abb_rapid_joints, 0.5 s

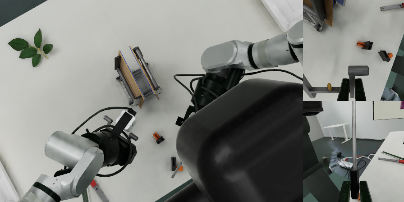R joints -51 -41 82 -69 27 -68 -37, 128 -24 151, -56 82 -16, 83 54 -16, 13. L joints -50 59 -67 -107 -109 -50 -79, 232 118 111, -12 -39 -91, -90 -35 27, 8. Camera 156 80 1167, 13 -9 -99, -56 -83 0
T_ROB_R: MoveAbsJ [-51.5,-41.2,81.7,-68.9,27.2,-67.8,-37.3], vmax, fine, tool0;
T_ROB_R: g_MoveTo 12.9;
T_ROB_L: MoveAbsJ [-50.3,59.0,-66.9,-107.0,-108.8,-50.5,-79.1], vmax, fine, tool0;
T_ROB_L: g_MoveTo 7.7;

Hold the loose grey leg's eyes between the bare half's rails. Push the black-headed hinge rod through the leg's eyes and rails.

T_ROB_R: MoveAbsJ [-46.1,-42.0,79.5,-71.9,18.4,-64.5,-29.8], vmax, fine, tool0;
T_ROB_R: g_MoveTo 0.0;
T_ROB_L: MoveAbsJ [-51.7,59.3,-65.6,-103.5,-102.6,-48.5,-67.0], vmax, fine, tool0;
T_ROB_L: g_MoveTo 0.0;
